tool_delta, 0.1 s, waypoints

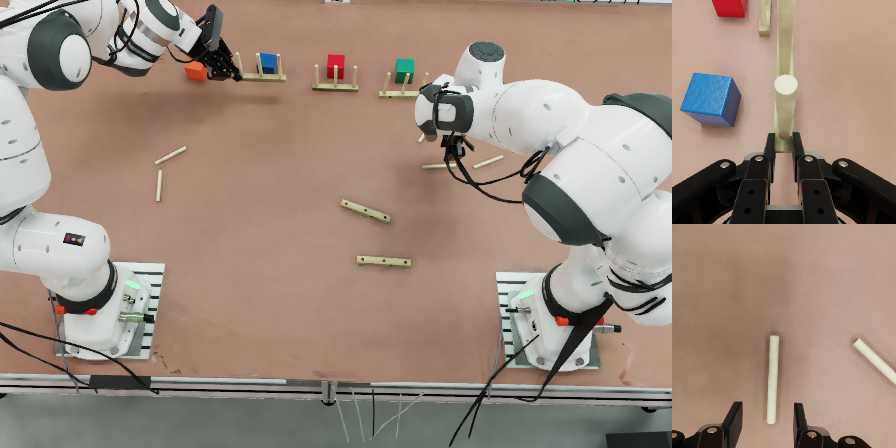R 303 1092 690, 0 100 -2, -8 2 100, 40. L -253 1080 920, 61 79 -2, -2 -2 -100, 17. Camera 1169, 1 91 40, 100 -2 0

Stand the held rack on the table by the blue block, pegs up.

R493502499498499500501 L470474542500502502483
